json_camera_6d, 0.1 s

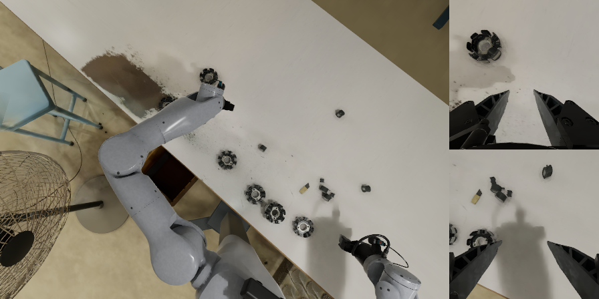R 476 337 853, 8 -12 99, 95 31 -4, 78. L -22 -194 975, 11 -17 98, 94 33 -5, 43. Camera 1015, 0 -12 -99
{"right": {"position": [0.476, 0.337, 0.853], "rotation": [0.299, -0.943, -0.143, 0.951, 0.307, -0.039], "gripper": 0.078}, "left": {"position": [-0.022, -0.194, 0.975], "rotation": [0.317, -0.928, -0.197, 0.942, 0.332, -0.048], "gripper": 0.043}}

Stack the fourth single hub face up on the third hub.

{"right": {"position": [0.476, 0.337, 0.853], "rotation": [0.298, -0.944, -0.143, 0.951, 0.307, -0.040], "gripper": 0.078}, "left": {"position": [-0.040, -0.260, 0.986], "rotation": [0.313, -0.928, -0.203, 0.943, 0.329, -0.047], "gripper": 0.043}}
